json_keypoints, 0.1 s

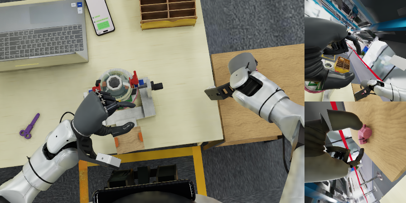R 432 -387 52, -3 -52 -86, 100 -5 -1, 53, tips 73 79 130, 71 134 146, 46 91 76, 21 106 83, 1 113 79. L 288 -6 386, 14 -94 -32, -64 16 -75, 49, tips 61 -96 112, 58 -146 126, 32 -104 59, 13 -114 66, -8 -116 61. Camera 140 -43 1233, 20 -2 -98, -12 -99 0
{"right": {"points": [436.1, -324.8, 154.5, 395.7, -384.7, 52.0, 468.7, -388.5, 51.5], "thumb": [73.0, 79.2, 130.4], "index": [71.2, 134.4, 145.6], "middle": [45.7, 90.5, 75.7], "ring": [20.7, 105.8, 83.1], "little": [1.0, 113.3, 78.7]}, "left": {"points": [271.2, 106.6, 424.7, 265.7, -0.3, 360.5, 309.6, -11.4, 412.1], "thumb": [61.1, -96.0, 112.1], "index": [58.5, -146.3, 126.5], "middle": [31.9, -103.7, 59.1], "ring": [12.9, -113.7, 66.2], "little": [-8.2, -115.6, 61.1]}}

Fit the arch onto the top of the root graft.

{"right": {"points": [435.8, -326.6, 152.7, 392.6, -387.7, 51.5, 468.4, -392.0, 50.2], "thumb": [72.8, 79.8, 130.1], "index": [71.4, 134.9, 145.7], "middle": [45.8, 90.6, 75.5]}, "left": {"points": [270.7, 109.5, 423.3, 265.0, 2.7, 357.8, 311.5, -8.6, 412.4], "thumb": [61.1, -96.3, 111.9], "index": [58.4, -146.0, 126.4]}}
